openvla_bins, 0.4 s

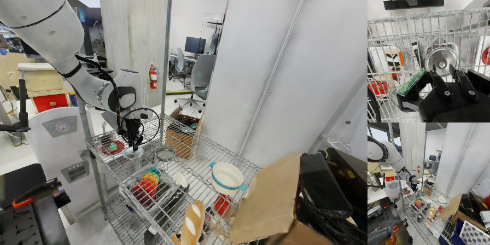R -238 112 703, -13 86 49, -70 -42 57, 38. Camera 512, 12 -86 -49

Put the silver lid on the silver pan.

125 134 133 128 128 128 113
